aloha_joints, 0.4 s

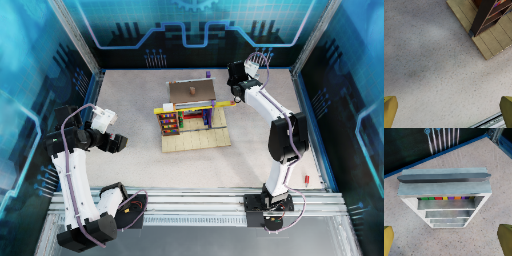R joints 19 108 88 -28 35 34, 501 -235 190, 71 -36 -61, -47 -88 -2, 90. L joints 20 53 68 -78 24 39, 200 304 252, 52 -24 -82, -42 -91 0, 92. Camera -152 -7 942, 48 2 -88, 0 -100 -2
[0.352, 0.932, 1.181, -1.354, 0.422, 0.685, 0.99, 0.323, 1.889, 1.538, -0.481, 0.606, 0.594, 0.97]

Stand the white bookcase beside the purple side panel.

[0.352, 0.932, 1.181, -1.354, 0.422, 0.685, 1.00, 0.305, 1.939, 1.538, -0.429, 0.599, 0.560, 0.97]
